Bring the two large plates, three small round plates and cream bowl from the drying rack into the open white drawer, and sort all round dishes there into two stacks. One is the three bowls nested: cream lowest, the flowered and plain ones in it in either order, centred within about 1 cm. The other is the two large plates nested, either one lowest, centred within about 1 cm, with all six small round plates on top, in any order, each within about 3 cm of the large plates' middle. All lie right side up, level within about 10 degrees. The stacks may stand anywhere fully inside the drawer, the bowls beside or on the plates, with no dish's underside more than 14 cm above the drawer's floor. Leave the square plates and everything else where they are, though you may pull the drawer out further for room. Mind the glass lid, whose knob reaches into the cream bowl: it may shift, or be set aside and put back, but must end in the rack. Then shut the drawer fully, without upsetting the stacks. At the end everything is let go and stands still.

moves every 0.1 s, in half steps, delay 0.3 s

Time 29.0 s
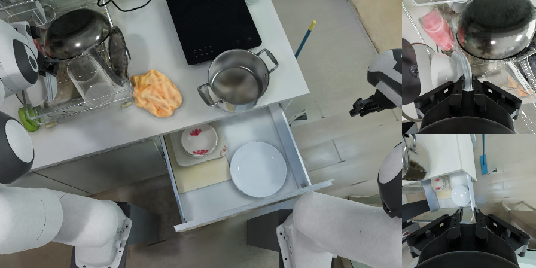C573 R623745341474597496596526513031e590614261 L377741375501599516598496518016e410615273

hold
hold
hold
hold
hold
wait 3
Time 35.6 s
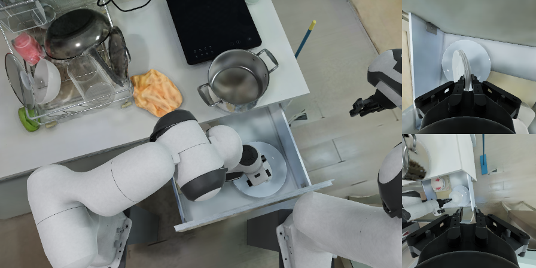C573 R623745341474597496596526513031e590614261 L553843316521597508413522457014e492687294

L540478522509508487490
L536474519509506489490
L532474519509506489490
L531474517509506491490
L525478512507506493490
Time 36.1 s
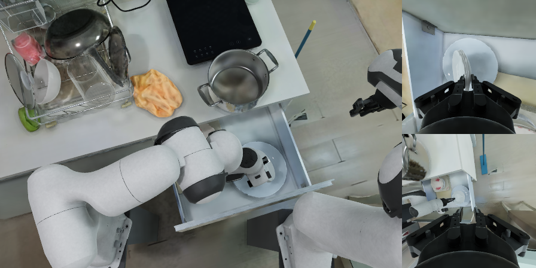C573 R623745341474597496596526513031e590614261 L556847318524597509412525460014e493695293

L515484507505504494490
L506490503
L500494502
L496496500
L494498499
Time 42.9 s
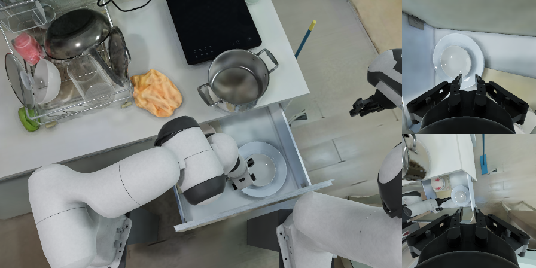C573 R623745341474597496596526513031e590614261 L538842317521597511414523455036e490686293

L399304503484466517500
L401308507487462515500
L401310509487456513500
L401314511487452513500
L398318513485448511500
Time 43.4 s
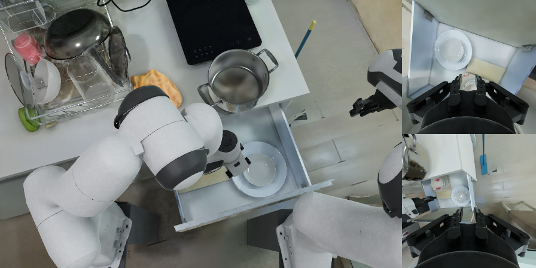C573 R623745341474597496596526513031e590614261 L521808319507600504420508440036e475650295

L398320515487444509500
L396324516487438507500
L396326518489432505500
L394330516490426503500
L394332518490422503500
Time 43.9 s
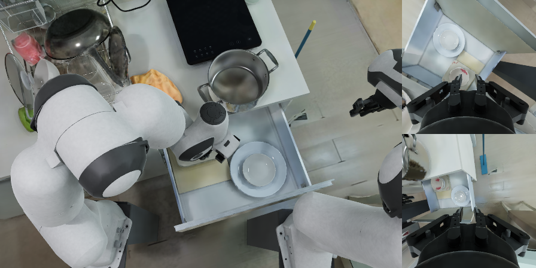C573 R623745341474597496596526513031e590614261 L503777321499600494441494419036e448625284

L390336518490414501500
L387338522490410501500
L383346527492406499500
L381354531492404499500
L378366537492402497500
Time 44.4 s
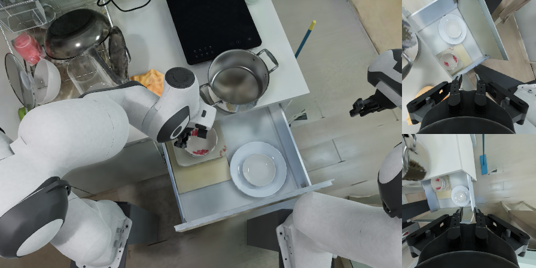C573 R623745341474597496596526513031e590614261 L482749323500598482483483403036e424614262

L376374541492400497500
L373388548490400495500
L370398556490400495500
L367410570491402493500
L364420582491402493500
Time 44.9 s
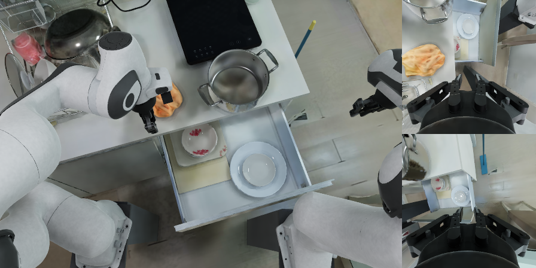C573 R623745341474597496596526513031e590614261 L458726328512597478538475411036e410616241

L356436595489402493500
L352450605489402491500
L347468614489404489500
L342482622487406489500
L338498625487412493500
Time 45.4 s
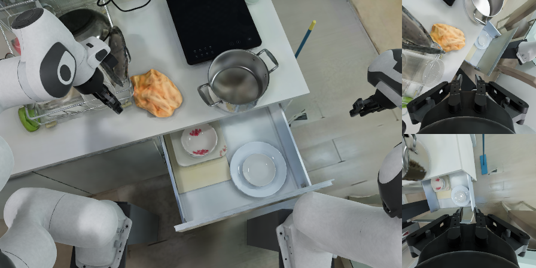C573 R623745341474597496596526513031e590614261 L433713338530594485578466447036e410618234

L333512631488416495500
L329532631492426501495
L327546628492434503495
L334564617493450509500
L341576608495462514500
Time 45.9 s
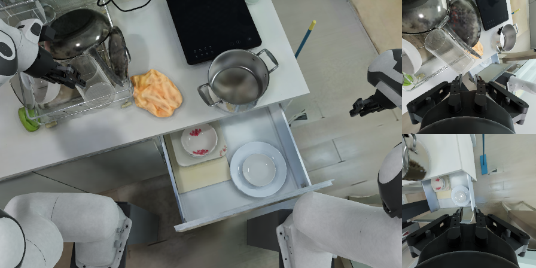C573 R623745341474597496596526513031e590614261 L407712354543590500590457491034e411615245

L361574593497472516500
L376568583499480514500
L399552567499486512500
L416536556499490510500
L436520544501492510500
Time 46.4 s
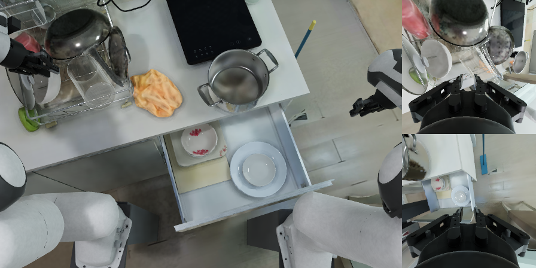C573 R623745341474597496596526513031e590614261 L385723367539592508591460512030e410614264

L450510537501494508500
L457504530501494508500
L461502526501494506500
L461502526501494506500
L462502524501494506500
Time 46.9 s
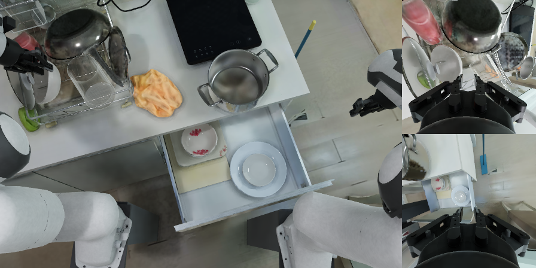C573 R623745341474597496596526513031e590614261 L379728371537592508591462514030e409615273

L466504521499494506500
L476504516
L489504509
L498502504
hold
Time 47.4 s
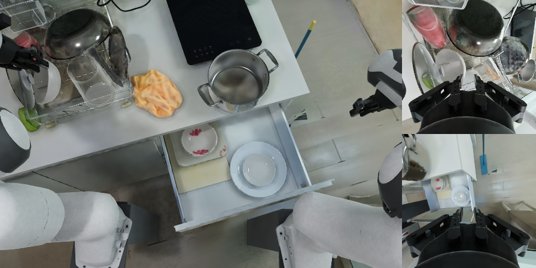C573 R623745341474597496596526513031e590614261 L375728374535593509592464515030e408616275

L504498498
L504496498
L504496498
L504496498
L504496498
L504496498
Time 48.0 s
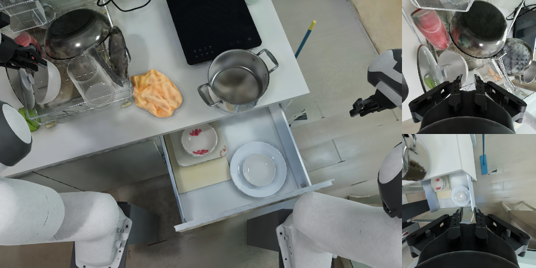C573 R623745341474597496596526513031e590614261 L374728375534593509592465516030e408616277

L504496498
L504496498
L504496498
L504498498
L504500496
L502500496
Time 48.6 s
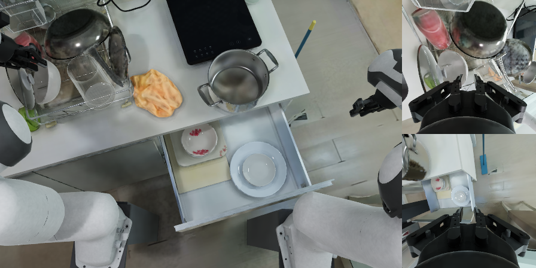C573 R623745341474597496596526513031e590614261 L374728375534593509592464516030e408616277

L502502496
L502502496
L504516496
L506528497500502498500
L510550501
L511568507502504498500
L509574509502506498500
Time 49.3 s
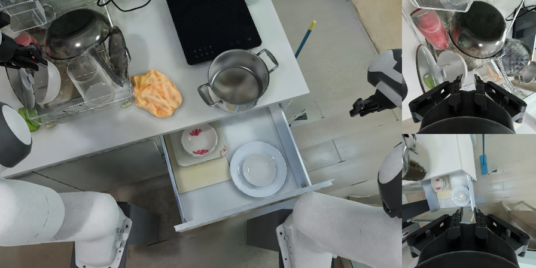C573 R623745341474597496596526513031e590614261 L375729374535593509592464516030e408616277

L505576511502506500500
L501564510
L499554512
L497540512
L495530512
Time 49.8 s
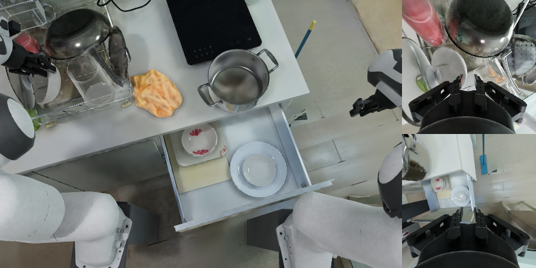C573 R623745341474597496596526513031e590614261 L378738374536593509591463517030e409617281

L493522509
L493516509
L493514507504504500492
L493514507504504500492
L493514507504504500495
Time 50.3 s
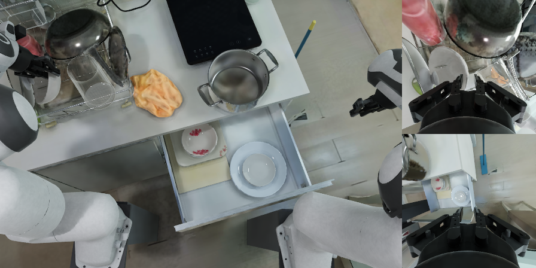C573 R623745341474597496596526513031e590614261 L378742374536593508592463517030e409618284

L493512505
L494510503
L496504504
L496500504
L496496504
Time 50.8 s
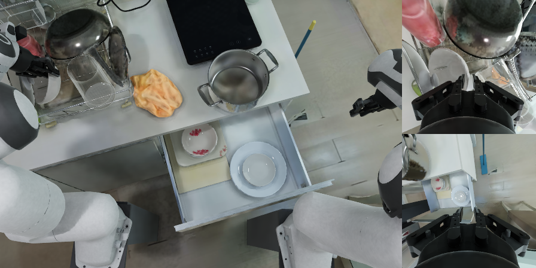C573 R623745341474597496596526513031e590614261 L378744375536593509592463515022e409618285

L496496504
L498496504
L498498502498500498478
L498498500498500498478
L500500498498500498482
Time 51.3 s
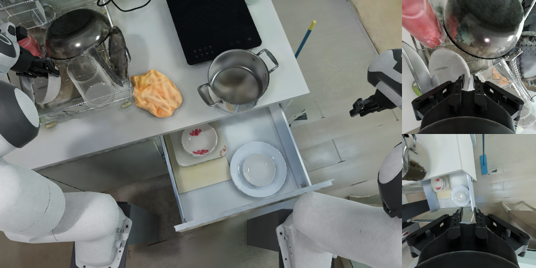C573 R623745341474597496596526513031e590614261 L378744375535593510592464514022e409618286

L500500496498500498491
L500500498498502500493
L500500498498502502493
L500500498500502502494
hold
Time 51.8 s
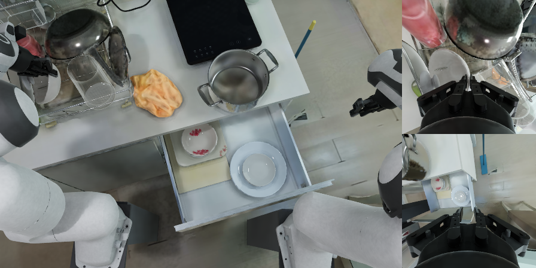C573 R623745341474597496596526513031e590614261 L378744376536593510591462515007e408618286

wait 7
L500496496500502498494
L503492494500500496494
L509482485501500488494
L514472477504500480494
L521460470504500474494
L527448468507496469494
L537430473507494469494
L544416478507492469494
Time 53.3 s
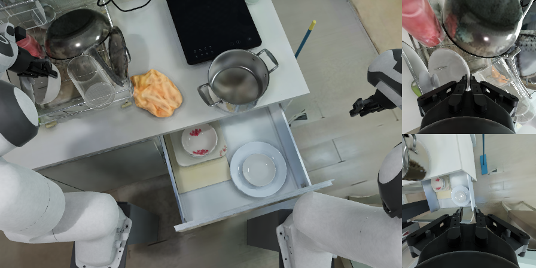C573 R623745341474597496596526513031e590614261 L378743374539592508591460512006e408618285

L555398487507492472494
L565384494506494476494
L568376500506492480494
L562374500505490486494
L570370480500494500494
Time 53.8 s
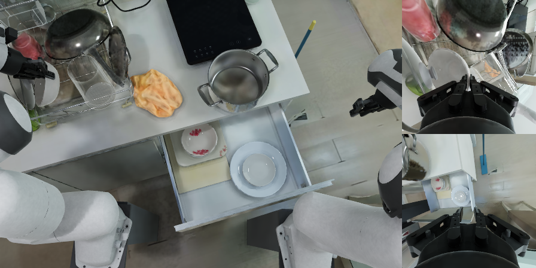C573 R623745341474597496596526513031e590614261 L381734370549587509586450510006e408617278

L576364461495496514494
L594354437491498529494
L610346416490500541494
L629360406492502541494
L642380403494502540494
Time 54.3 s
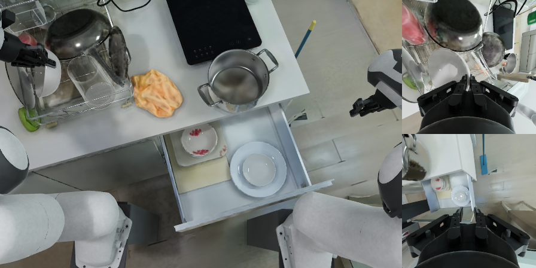C573 R623745341474597496596526513031e590614261 L390713369544589507589455508006e411615262

L653416410497502532494
L660444419498504526494
L669470430498504520494
L673484436498506516494
L676498442499506510494
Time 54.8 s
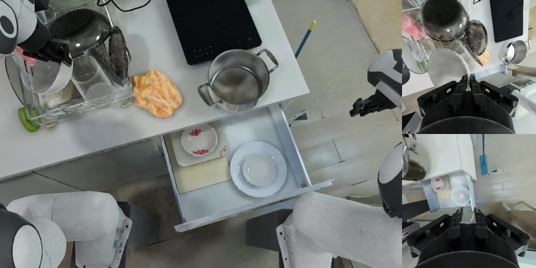C573 R623745341474597496596526513031e590614261 L416692356519598500598481502006e418616238

L680506445499506506494
L680520445498506500494
L678532446498506496494
L672550448499504494494
L667562449499504492494
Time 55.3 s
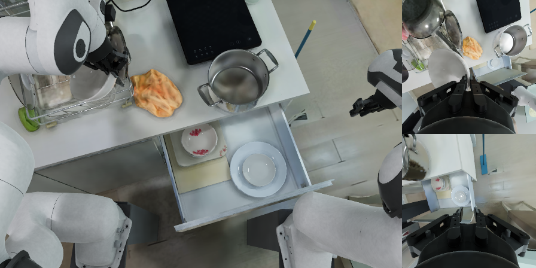C573 R623745341474597496596526513031e590614261 L449691347508600498599492491006e420619231

L662578449497502490494
L658588449495502487494
L654600446495502485494
L650608446493500485494
L646616443494500483494
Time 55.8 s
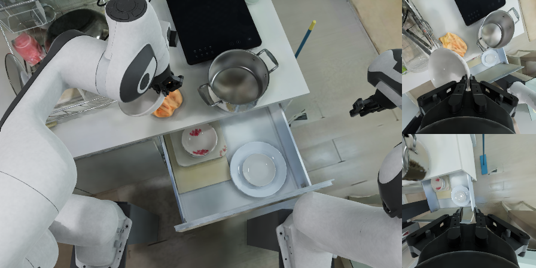C573 R623745341474597496596526513031e590614261 L480702338508600499598492481006e422618233

L642622441492500483494
L632630440491498485494
L624636441491496487494
L612642444491492491494
L602646445489488493494
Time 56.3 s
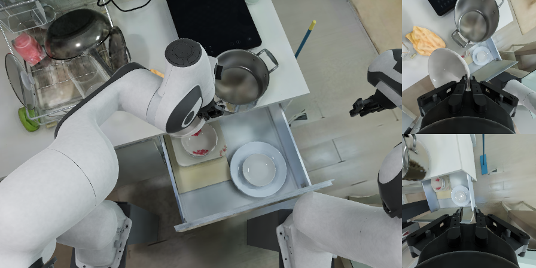C573 R623745341474597496596526513031e590614261 L506723327513599497595487472006e427616245

L585654450490484499494
L575660453490482503494
L562666456489478505494
L556670455489476507494
L542678458489472511494
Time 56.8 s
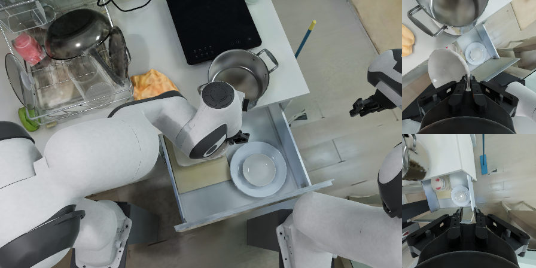C573 R623745341474597496596526513031e590614261 L522749317513599497595487471006e437617269

L532682461490468517494
L515686465494464524494
L507686471496462526494
L494690475499460530494
L486692479501460532494
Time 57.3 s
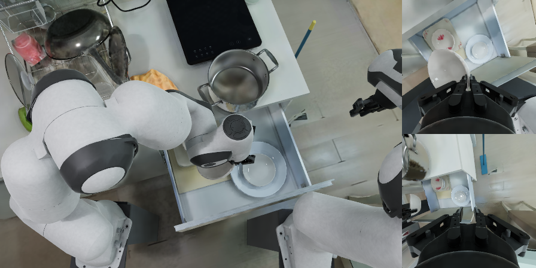C573 R623745341474597496596526513031e590614261 L527781307504600494598495480006e455631292

L480696482503458534494
L476698482505458537494
L474698481505456537494
L472698479504456539494
L476688480505456537494
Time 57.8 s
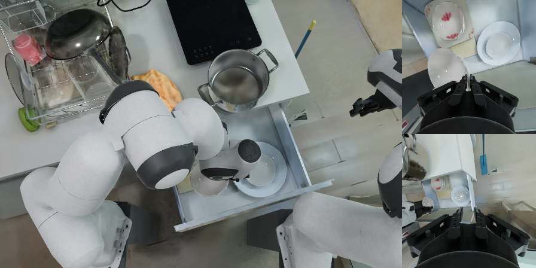C573 R623745341474597496596526513031e590614261 L522815299485599493599515497006e478653295

L478678482505458535494
L485650487503462530494
L489626489504466526494
L496590496504472518494
L502562500505476515494
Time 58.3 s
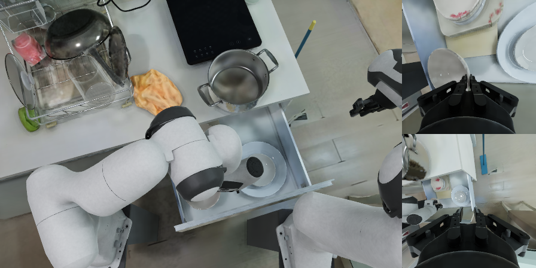C573 R623745341474597496596526513031e590614261 L515847293466593490592535515006e491681293

L506532503503480510494
L506512505503482508494
L506500505503484506494
L504494502503484506494
L502492502503484506494
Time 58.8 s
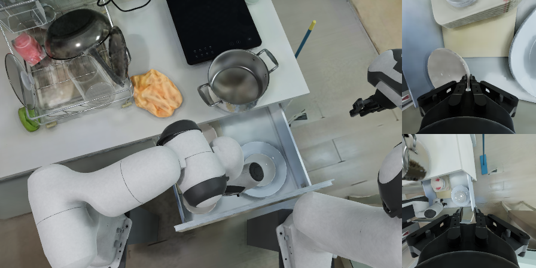C573 R623745341474597496596526513031e590614261 L514861292460591488589541521006e494696292

L500494500503484506494
L498494500502488504494
L498496500502492502494
L498496500
hold
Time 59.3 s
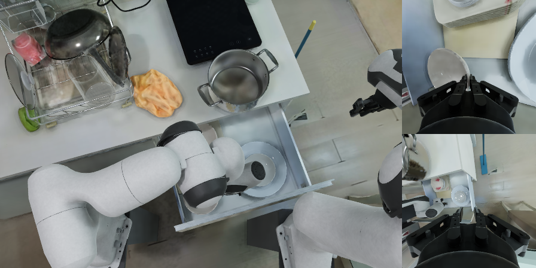C573 R623745341474597496596526513031e590614261 L514860293459590487587543526006e494697291

hold
hold
hold
hold
hold
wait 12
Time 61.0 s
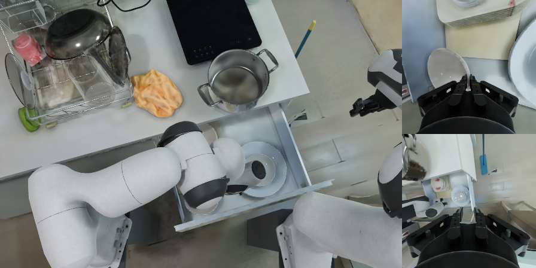C573 R623745341474597496596526513031e590614261 L514860293459590486586543528006e494697291

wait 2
L500512500
L502522500
L502542500500502502494
L502562500
L504574500
L506578501
L508572501
L508564501
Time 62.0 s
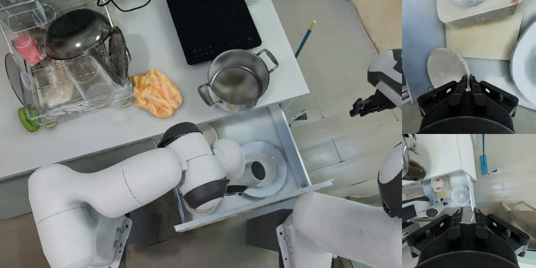C573 R623745341474597496596526513031e590614261 L513863292458590487586544527006e494699290

L510550503
L510540503
L510532503
L508526503
L508524501500500500524
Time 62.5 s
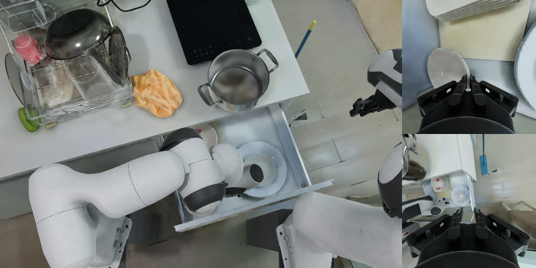C573 R623745341474597496596526513031e590614261 L513870292458590487586544527006e494706290

L506522501500500500524
L506522501500500500523
L504522500500500500513
L502520500
L502514500
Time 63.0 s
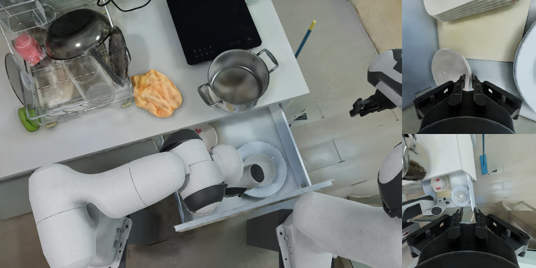C573 R623745341474597496596526513031e590614261 L514871292458590487585544528026e493708289

L502508500
hold
L502496502
L500494500
L500494500
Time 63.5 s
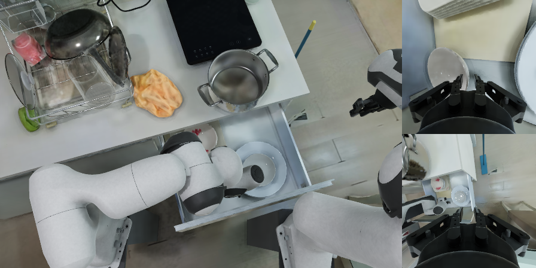C573 R623745341474597496596526513031e590614261 L514874292458590487585544528030e493711289

L498494500
L498494500
L498494500
L498494500
L498494500
L498494500
L498494500
L498494500
L498496498
L496496498
L496498498
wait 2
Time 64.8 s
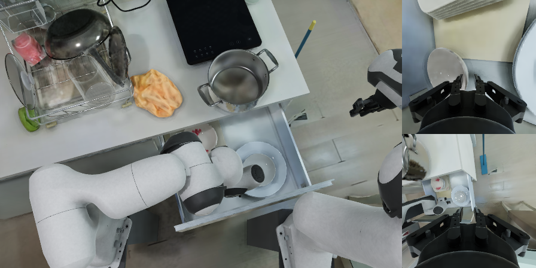C573 R623745341474597496596526513031e590614261 L514873293458590487585544528030e493711289

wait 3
L508490503
L514478503
L521446510500502500500
L525418516500506502500
L489388535499522506505
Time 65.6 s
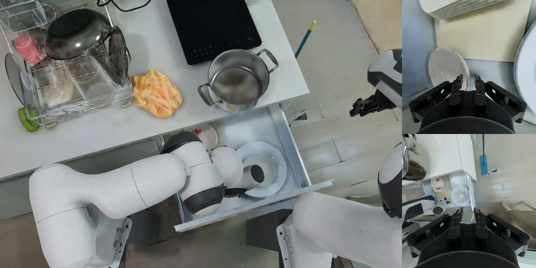C573 R623745341474597496596526513031e590614261 L515872293458590487585544528030e494708289

L451370554499538512505
L409358570498552516500
L382354579500562518500
L380366577500570518500
L389378572500574516500
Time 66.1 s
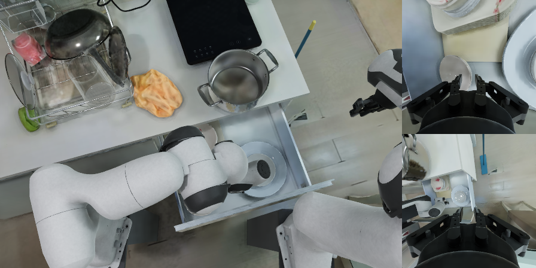C573 R623745341474597496596526513031e590614261 L514856300454588493587547515036e494695288

L418408563499578512500
L445434555497582506500
L473468550498586504500
L496492546498588502500
L518520542496592500500
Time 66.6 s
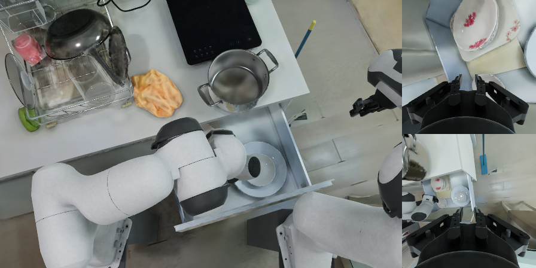C573 R623745341474597496596526513031e590614261 L495836315446583516580556477036e494676284

L536542540496594498500
L545558538496590498500
L545570538496586498500
L541570534496576500500
L539568532498566500500
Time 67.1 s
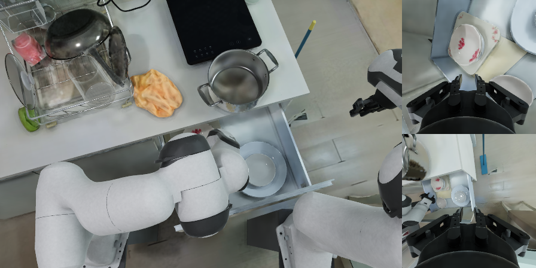C573 R623745341474597496596526513031e590614261 L497835323463584540556555438036e496676272

L532558525498550500500
L526550519500536500500
L517542512500524500500
L511536507500514498500
L508530505498508498500
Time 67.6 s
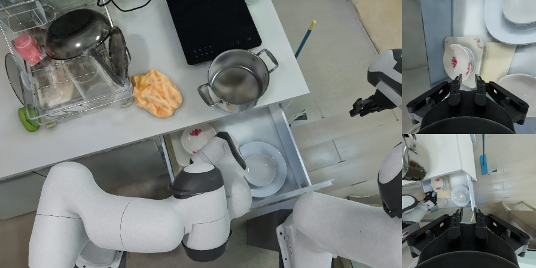C573 R623745341474597496596526513031e590614261 L502841327479584549530553421036e500687261

L506528503498506498500
L506526503
L506526503
L504524502
L502520502
